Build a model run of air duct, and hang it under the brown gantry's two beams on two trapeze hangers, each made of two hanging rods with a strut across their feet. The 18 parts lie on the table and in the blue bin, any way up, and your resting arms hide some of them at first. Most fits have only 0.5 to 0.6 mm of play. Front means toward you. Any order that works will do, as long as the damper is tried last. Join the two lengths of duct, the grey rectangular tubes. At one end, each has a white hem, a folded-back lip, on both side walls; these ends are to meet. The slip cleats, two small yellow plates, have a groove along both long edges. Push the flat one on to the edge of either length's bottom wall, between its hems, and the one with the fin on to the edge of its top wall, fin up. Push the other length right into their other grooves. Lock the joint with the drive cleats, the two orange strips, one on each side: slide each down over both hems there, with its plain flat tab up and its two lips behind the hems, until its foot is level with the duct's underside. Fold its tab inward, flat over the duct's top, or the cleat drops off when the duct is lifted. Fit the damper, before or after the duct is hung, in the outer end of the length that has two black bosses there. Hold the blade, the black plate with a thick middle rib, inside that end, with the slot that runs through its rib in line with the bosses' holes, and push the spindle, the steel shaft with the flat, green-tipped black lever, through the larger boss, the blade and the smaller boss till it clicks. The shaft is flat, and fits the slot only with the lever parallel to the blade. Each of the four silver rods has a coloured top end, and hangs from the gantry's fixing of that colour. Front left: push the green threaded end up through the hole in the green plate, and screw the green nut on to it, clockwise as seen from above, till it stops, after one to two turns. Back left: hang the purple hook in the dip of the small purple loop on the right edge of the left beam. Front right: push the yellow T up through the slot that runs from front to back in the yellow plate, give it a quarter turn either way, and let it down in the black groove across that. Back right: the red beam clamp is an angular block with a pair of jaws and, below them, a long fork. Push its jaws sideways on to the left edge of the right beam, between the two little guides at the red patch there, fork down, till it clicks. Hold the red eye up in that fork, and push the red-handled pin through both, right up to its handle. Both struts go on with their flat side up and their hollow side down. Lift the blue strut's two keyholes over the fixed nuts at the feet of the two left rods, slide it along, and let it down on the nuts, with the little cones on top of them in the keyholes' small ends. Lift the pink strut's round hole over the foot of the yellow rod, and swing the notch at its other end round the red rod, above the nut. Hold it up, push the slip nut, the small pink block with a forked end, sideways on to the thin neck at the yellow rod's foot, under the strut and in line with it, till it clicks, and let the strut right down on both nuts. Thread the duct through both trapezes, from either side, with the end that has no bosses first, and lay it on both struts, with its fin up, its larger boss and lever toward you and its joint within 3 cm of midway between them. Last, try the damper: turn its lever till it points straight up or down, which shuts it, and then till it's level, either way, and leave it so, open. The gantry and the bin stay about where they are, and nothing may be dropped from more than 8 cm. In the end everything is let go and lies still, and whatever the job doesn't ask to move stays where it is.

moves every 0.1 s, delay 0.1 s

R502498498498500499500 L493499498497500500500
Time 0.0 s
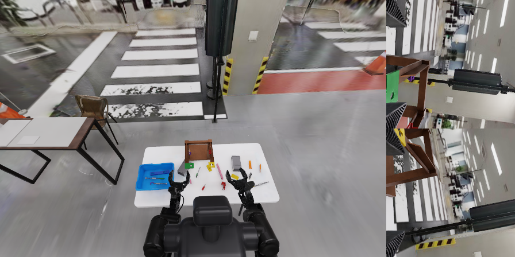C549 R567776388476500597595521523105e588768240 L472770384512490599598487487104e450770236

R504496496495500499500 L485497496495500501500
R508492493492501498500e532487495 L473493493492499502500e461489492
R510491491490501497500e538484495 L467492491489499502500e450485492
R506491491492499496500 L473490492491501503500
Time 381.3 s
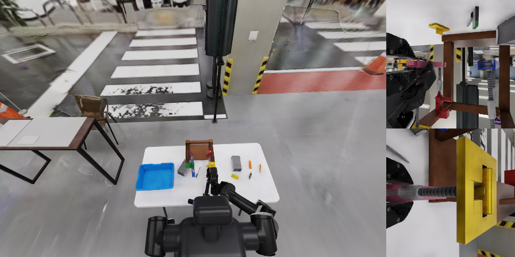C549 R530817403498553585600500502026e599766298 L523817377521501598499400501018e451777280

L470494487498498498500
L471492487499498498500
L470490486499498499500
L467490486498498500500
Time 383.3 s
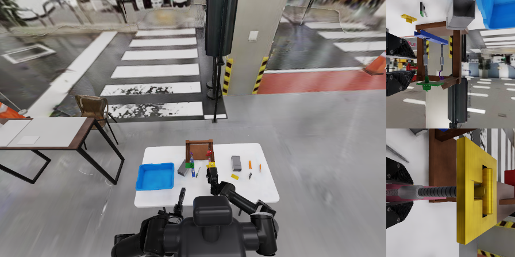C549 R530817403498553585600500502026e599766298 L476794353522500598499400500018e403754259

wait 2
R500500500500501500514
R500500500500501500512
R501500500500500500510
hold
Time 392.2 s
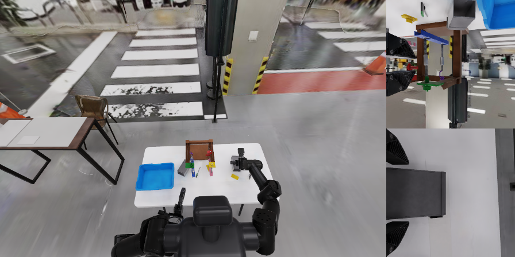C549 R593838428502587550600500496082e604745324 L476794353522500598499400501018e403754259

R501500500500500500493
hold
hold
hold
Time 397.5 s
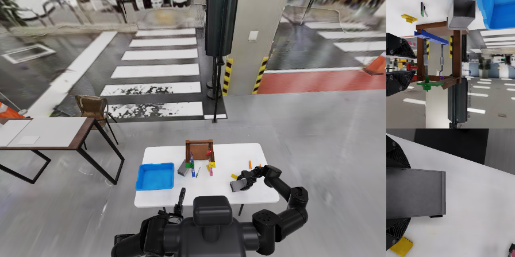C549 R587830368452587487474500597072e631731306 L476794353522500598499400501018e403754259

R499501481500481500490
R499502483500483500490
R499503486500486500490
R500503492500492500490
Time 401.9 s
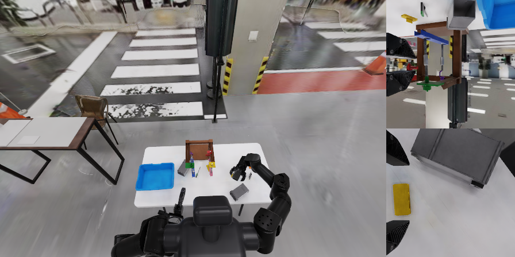C549 R584833389496600496417499555083e614732324 L476794353522500598499400501018e403754259

R499506507502497498500
R500503504
R500503504501499499500
R501504506502499498500
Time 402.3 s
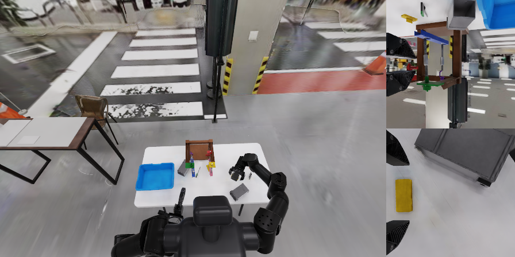C549 R584835391498600498415499553083e612733326 L476794353522500598499400501018e403754259

R499505505502498498500
R499505505502498498500
R500503504
R500501502
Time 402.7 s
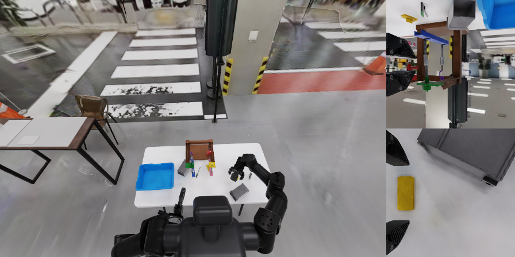C549 R583837392500600500414500551083e611733327 L476794353522500598499400501018e403754259

hold
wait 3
R501502501
R501504500
R500509500
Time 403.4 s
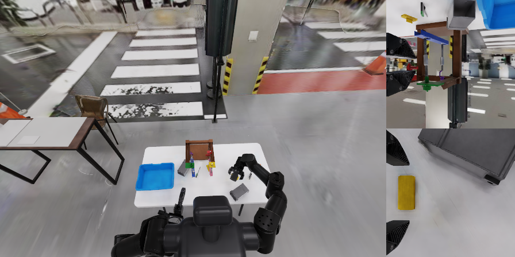C549 R583837393500600501414500551083e610734327 L476794353522500598499400501018e403754259

R500513499
R500516498
R501514498499501500500
R501510498
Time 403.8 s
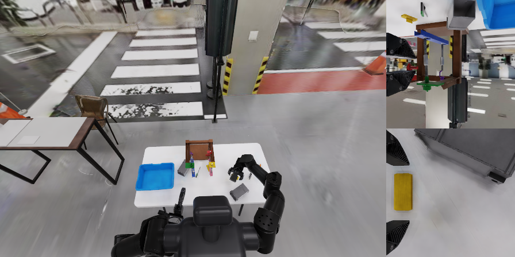C549 R583842393500600501414500551083e607735328 L476794353522500598499400501018e403754259

R501508498
R500508498
R500509498
R500508498
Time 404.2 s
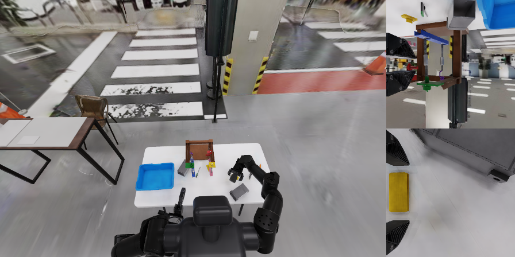C549 R583845393500600501414500552083e604736329 L476794353522500598499400501018e403754259

R501507498500500500494
R500507498500500500494
R500505498499500500488
R500502499499500500491
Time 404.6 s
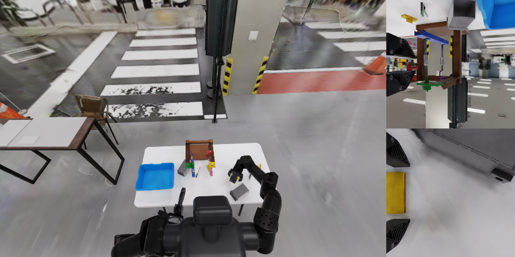C549 R584847393500600501414500552077e603737329 L476794353522500598499400501018e403754259

R500500499500500500494
hold
hold
hold
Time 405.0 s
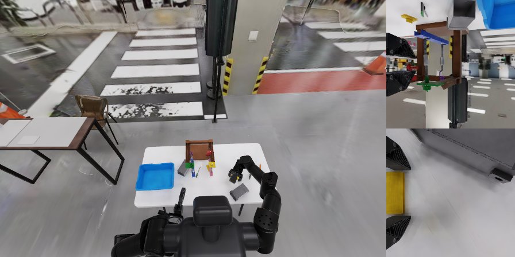C549 R584848393500600501414500552070e603737329 L476794353522500598499400501018e403754259

hold
R500500500500500500495
R500500500500500500495
hold
hold
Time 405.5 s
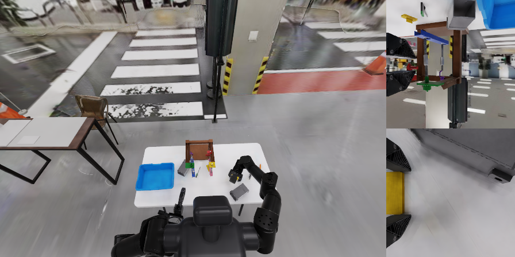C549 R584848393500600500414500552067e603737329 L476794353522500598499400501018e403754259

hold
hold
R500500500500500500460
R500500500500500500460
R500501500500500500460
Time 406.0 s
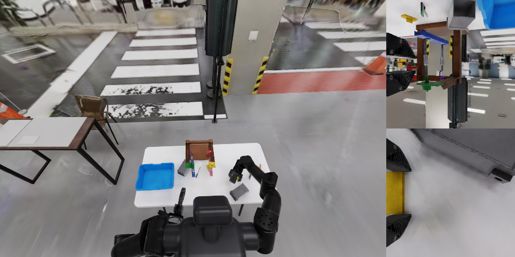C549 R584848393500600500414500552066e603737329 L476794353522500598499400501018e403754259

R500501500500500500460
R500500500500500500460
hold
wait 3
R500496500 L500498500500502503540
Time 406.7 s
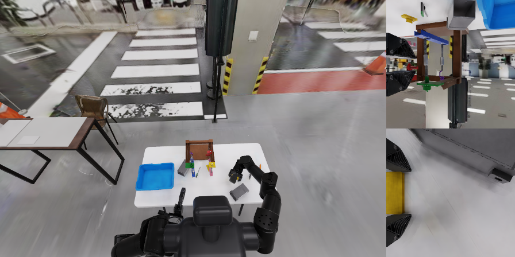C549 R584848393500600500414500552066e603737329 L476794353522500598499400501018e403754259

R500491500 L500496500500503505540
R500482501 L500492502501505510540
R499475502 L501491504500507513540
R499478503 L499492507500508516533
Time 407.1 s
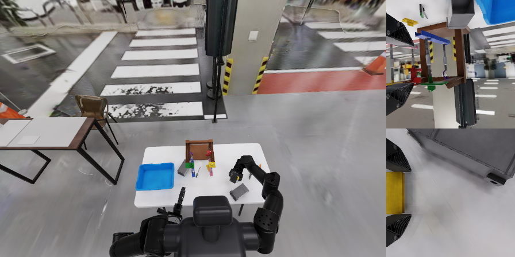C549 R584843392501600500414501552066e606736328 L477793354527503596510400501062e400751261

R498483503 L499493509500508517522
R499491502 L499496511500508516509
R499496502 L500498512501509516500
L500499514501509517500
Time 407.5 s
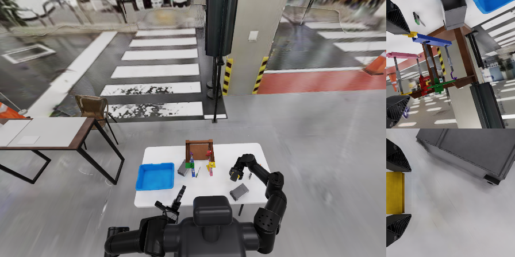C549 R584838392500600500414500551066e610734327 L477791358538513592535407498090e394743268

L499502516500509517500
L498503519500508517500
L497504521501508518500
L497505523502509517500
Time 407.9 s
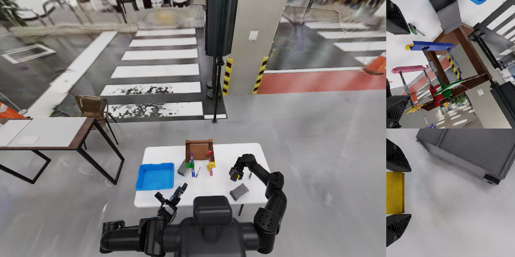C549 R583838393500600500414500552066e610734327 L477793364545524586557418494090e390736273

L497507524501509517500
L496509527501508518500
L497510528502508517500
L496513530501508517500
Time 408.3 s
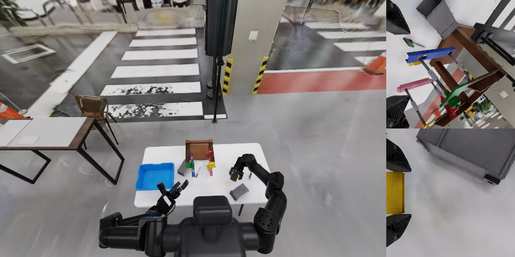C549 R583838393500600500414500552066e610734327 L477798373548536580574434485090e389733278

L497514532501508517500
L497514534502508517500
L497517535501508517500
L497510524501504510500
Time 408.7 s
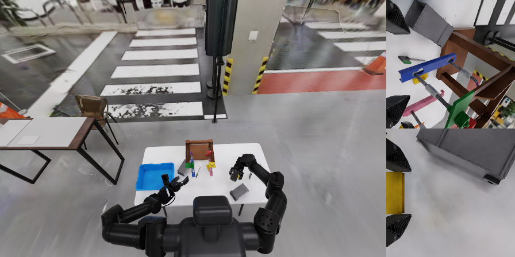C549 R583838393500600500414500552066e610734327 L476805383548547574584451477090e390734284

L497509524501504509500e508510511
L498518526500506513500e512513516
L497512526501504510500
L496513526501504510500
